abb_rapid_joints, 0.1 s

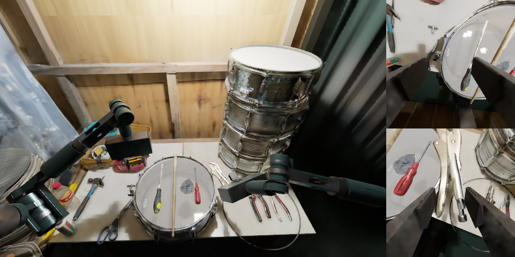R joints -35 61 14 -115 32 78 57, 480 -147 225, 52 23 -82, 40 -92 0, 41. L joints -132 -84 137 -92 -37 115 -68, 557 234 273, 0 0 -100, 23 -97 0, 60. Torso joints 196. Base. Camera 106 0 834, 78 0 -63, -1 -100 0
T_ROB_R: MoveAbsJ [-35.5,60.6,14.4,-114.7,31.6,78.3,56.7], vmax, fine, tool0;
T_ROB_R: g_MoveTo 41.1;
T_ROB_L: MoveAbsJ [-132.1,-84.4,137.1,-92.1,-36.9,115.3,-67.6], vmax, fine, tool0;
T_ROB_L: g_MoveTo 59.8;
Set_torso [196.0];
Set_base [0.0,0.0,0.0];

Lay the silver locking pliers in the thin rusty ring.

T_ROB_R: MoveAbsJ [-37.6,54.5,14.0,-115.5,29.7,75.2,58.7], vmax, fine, tool0;
T_ROB_R: g_MoveTo 0.0;
T_ROB_L: MoveAbsJ [-131.9,-82.5,136.3,-92.6,-37.4,115.3,-66.0], vmax, fine, tool0;
T_ROB_L: g_MoveTo 59.3;
